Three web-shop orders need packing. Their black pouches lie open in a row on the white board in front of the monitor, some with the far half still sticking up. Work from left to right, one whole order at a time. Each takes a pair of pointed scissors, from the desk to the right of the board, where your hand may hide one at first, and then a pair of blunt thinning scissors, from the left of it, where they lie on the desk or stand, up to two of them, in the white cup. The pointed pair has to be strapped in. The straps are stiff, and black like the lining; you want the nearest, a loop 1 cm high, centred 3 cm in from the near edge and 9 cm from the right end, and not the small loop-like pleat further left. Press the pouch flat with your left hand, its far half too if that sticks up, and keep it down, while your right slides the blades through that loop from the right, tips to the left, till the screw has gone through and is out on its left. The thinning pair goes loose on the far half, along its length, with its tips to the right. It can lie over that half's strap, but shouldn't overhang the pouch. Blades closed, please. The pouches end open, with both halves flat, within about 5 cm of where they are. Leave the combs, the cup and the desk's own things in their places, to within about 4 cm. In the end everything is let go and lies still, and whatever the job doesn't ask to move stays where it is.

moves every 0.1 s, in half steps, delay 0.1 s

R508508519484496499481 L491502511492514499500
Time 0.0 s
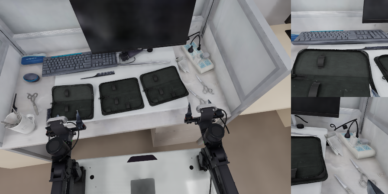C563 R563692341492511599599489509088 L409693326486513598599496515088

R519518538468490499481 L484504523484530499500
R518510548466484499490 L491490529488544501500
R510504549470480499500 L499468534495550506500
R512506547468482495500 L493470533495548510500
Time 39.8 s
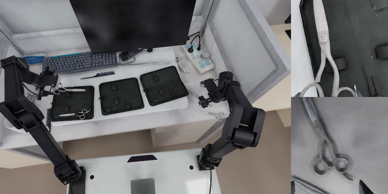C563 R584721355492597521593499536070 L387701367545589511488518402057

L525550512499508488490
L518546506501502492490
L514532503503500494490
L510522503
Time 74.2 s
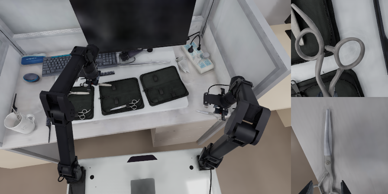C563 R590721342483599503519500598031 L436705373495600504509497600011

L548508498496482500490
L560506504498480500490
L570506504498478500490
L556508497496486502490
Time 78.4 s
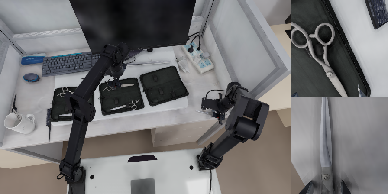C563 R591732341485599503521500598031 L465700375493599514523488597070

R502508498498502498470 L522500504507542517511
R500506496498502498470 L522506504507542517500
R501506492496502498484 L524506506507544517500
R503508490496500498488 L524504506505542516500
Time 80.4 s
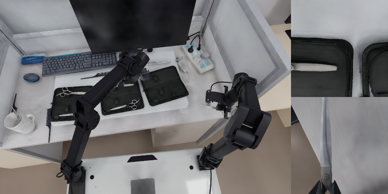C563 R591714342485599502522501598013 L482701375492593535596497528087

R502480500 L511496507506510501500
R502480500 L511496507506510503500
R504480500 L509496507506510503500
R504486500 L507496507506506501500
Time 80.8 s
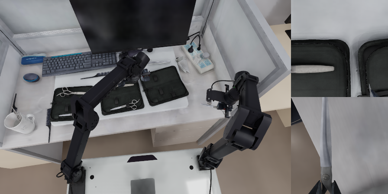C563 R591711341485599502522501598013 L483700375494593536597498522087

R504492500 L505496507506504501500
R504496502 L505496507
R504496502 L503496506
R504496502 L503496506
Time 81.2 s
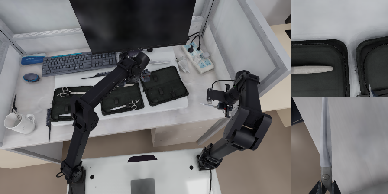C563 R591710341485599502522501598013 L483700375495593537598497520087

R502496502 L502498504
L502498504
hold
hold
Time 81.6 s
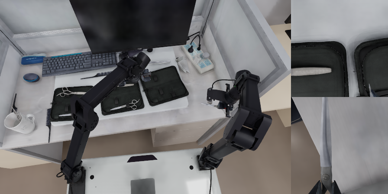C563 R592709342486599503522500598013 L484700376495592539598497520087

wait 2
R500500500500500500504 L510500501504514500500
L520500500508530503500
L528498499510540501500
L532496499512544499500
L534498501510544497500
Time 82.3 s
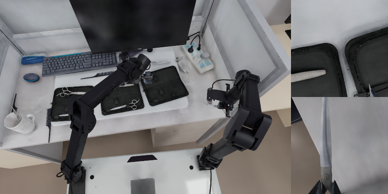C563 R592709342486599503522500598013 L486700376500590544600499502087

L534498501510544497500
R484494523500486498500 L532498499510542497500
R466490547500474496500 L532496499510540497500
R466492543500476496500 L526496500509530495500
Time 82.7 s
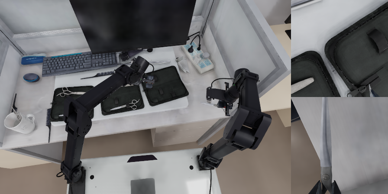C563 R590708345487599502517500599013 L491700376513587548597499476087

R466494541498474496500 L526496498507530495500
R464494547497470494500 L526498498507534495500
R466496541498474496500 L522498500507528495500
R468498539498474496500 L522496500507530495500
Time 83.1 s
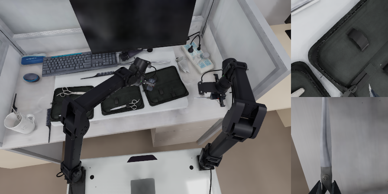C563 R583706354490600501499499600013 L495701376523585548591499458087

R465500549499470494500 L526496498509534493500
R468502541498474496500 L522496500507528493500
R466504541498474496500 L522496500507528493500
R463506549499470494500 L522498498507534493500
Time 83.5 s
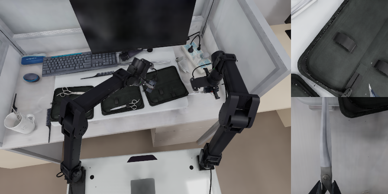C563 R576706363493600499481499598013 L498700376533582547582500443087

R466508541501474494500 L520498498505528492500
R468510539501472494500 L520498498505530492500
R465510549501468494500 L522502498507536491500
R470512539500474496500 L518504496505530492500
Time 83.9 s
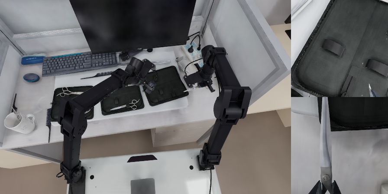C563 R569707372497600499464500593013 L501700377544579543570500429087

R476524516498486498500 L520518496503524492500
R484536505 L526534496503524492500
R490540501 L520556496501516494500
R494534501 L510562497498508496500
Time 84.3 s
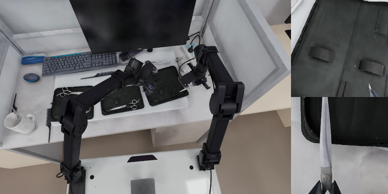C563 R565711375498600498455501590013 L504704376552577538559500420087

R498522502 L508548499
R500514502 L508534501
R500508502 L506530501
R500506500 L506532499
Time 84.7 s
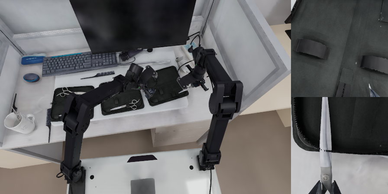C563 R564715376498600499455500589013 L505712376552576538558500419087

R500506500 L504534496
R500506500 L503530494
R500506500 L503522492
R500504500 L503526492
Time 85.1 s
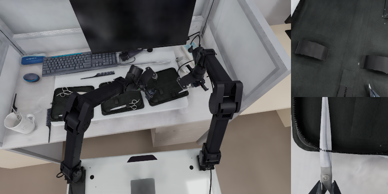C563 R564715376498600499455500589013 L505715377554575538558500418087

R500504498 L501532492
L501536492
L499542492
L499540490494502503500
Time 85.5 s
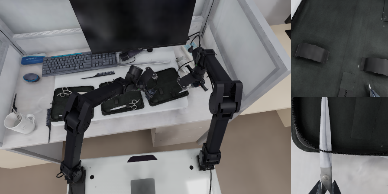C563 R564715376498600499456500590013 L506715377556573539557500418087

L497540488493502505500
L495540486493500505500
L495540486493500505500
L495540486491500507500
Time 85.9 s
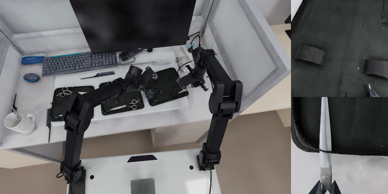C563 R564715376498600499456500590013 L506715378557572539557499418087

L495540486491500507500
L495540486491500507500
L495540486491500507500
L495540486491500507500
R486502497 L495540486491500507500
R473502491500502498500 L495540486491500507500
R459502488 L495540486491500507500
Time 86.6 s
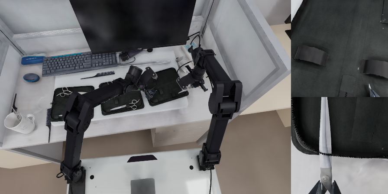C563 R563716375499600498456501590014 L506715378557572539557499418087

R455498486502502500500 L495540486491500507500
R457496486 L495540486491500507500
R457494486 L495540486491500507500
R455496484 L495540486491500507500
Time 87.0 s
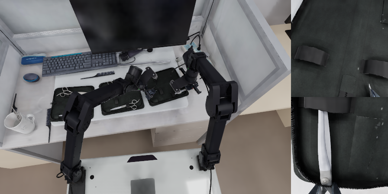C563 R556717372502600498456502590013 L506715378557572539557499418087

R444496479501500508500 L495540486491500507500
R430498473499498514500 L495540486491500507500
R417500468494498520500 L493540485491500507500
R407502465492496525500 L493540485491500507500
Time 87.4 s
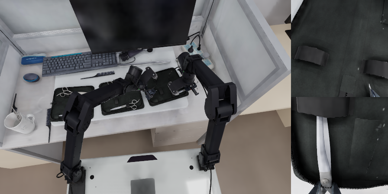C563 R555716372511599503459502591013 L506715378557572539557499418087

R411502468492494523500 L495540486491500507500
R453498482495500516500 L495540486491500507500
R455498482494498518500 L495540486491500507500
R455498482494496520514 L495540486491500507500
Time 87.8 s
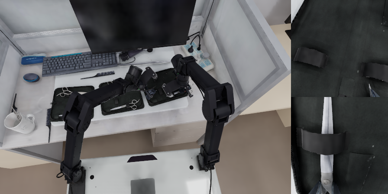C563 R548717369509600502458502591013 L506715378557572539557499418087

R455498484494496520514 L495540486491500507500
R469498489495498516509 L495540486491500507500
R494498499 L495540486491500507500
L495540486491500507500
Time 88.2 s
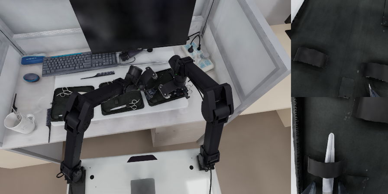C563 R542717367501600499456501590026 L506715378557572539557499418087

L495540486491500507500
L495540486491500507500
R500486500500508502500 L493540485491500507500
R500476500497514506500 L495540486491500507500
R516480503495522510540 L495540486491500507500
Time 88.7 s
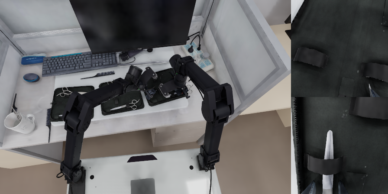C563 R542716367499600499459501591026 L506715378557572539557499418087

R531486507495528510540 L493540485491500507500
R541494510495530510526 L495540486491500507500
R537498509495528512508 L495540486491500507500
R522500506497518508500 L495540486491500507500
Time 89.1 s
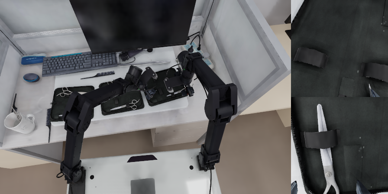C563 R548713369493600497476501597065 L506715378557572539557499418087

R518504506497516508500 L495540486491500507500
R516506505497514508500 L495540486491500507500
R520506506497516508500 L495540486491500507500
R514504505500510504500 L495540486491500507500
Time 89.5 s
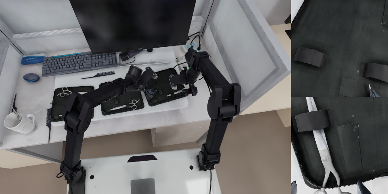C563 R552713370488599496487502599066 L506715378557572539557499418087

R504510502 L493540485491500507500
R500516502 L495540486491500507500
R498518502 L495540486491500507500
R498514502 L493540485491500507500
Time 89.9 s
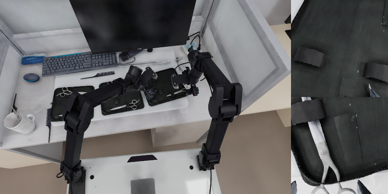C563 R554715370487599496490502599066 L506715378557572539557499418087

R498514500 L493540485491500507500
R498514500 L495540486491500507500
R498512500 L495540486491500507500
R498508500 L495540486491500507500
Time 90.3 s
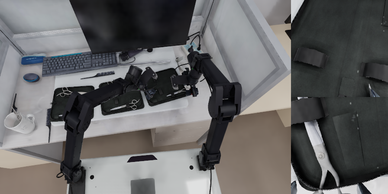C563 R554717370487599497490502599066 L506715378557572539557499418087

R498504500 L495540486491500507500
R498504500 L493540485491500507500
R498504500 L495540486491500507500
L495540486491500507500
L495540486491500507500
L495540486491500507500
R500490500500504502500 L495540486491500507500
R500478500500506504500 L495540486491500507500
R514480503502508504500 L495540486491500507500
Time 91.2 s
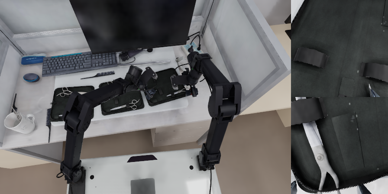C563 R554716370486599497491502600066 L506715378557572539557499418087

R530484505502510504500 L495540486491500507500
R535492507502510502500 L495540486491500507500
R530496507502506502500 L495540486491500507500
R518496506 L493540485491500507500
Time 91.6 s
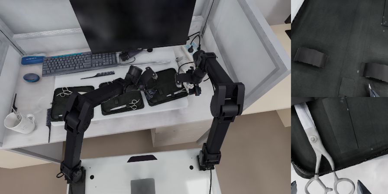C563 R559715371483599498498502600066 L506715378557572539557499418087

R506504505 L493540485491500507500
R502510502 L495540486491500507500
R502510500 L495540486491500507500
R502504500 L493540485491500507500
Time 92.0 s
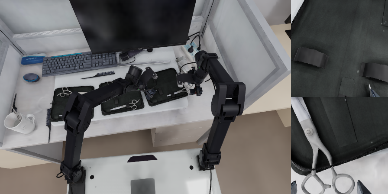C563 R560717372483598498499502600066 L506715378557572539557499418087

L493540485491500507500
R502498500502500500494 L495540486491500507500
R502498500502500500494 L495540486491500507500
R500498500502500500488 L493540485491500507500
